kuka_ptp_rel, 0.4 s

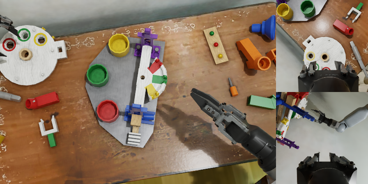R joints 1 17 -85 109 -52 -19 45, 449 -106 238, 61 78 12, -46 23 86, 29. L joints -31 -50 91 -53 -21 -30 67, 608 326 96, 1 -19 -98, -81 58 -12, 55. Camera 308 -7 864, 23 2 -97, 0 -100 -2

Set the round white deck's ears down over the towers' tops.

R: PTP_REL {A1 0.06, A2 0.06, A3 -0.01, A4 -0.05, A5 0.05, A6 0.01, A7 0.00}
R: GRIP(30.3)
L: PTP_REL {A1 0.89, A2 -0.30, A3 0.17, A4 0.09, A5 0.45, A6 0.23, A7 -1.22}
L: GRIP(56.3)
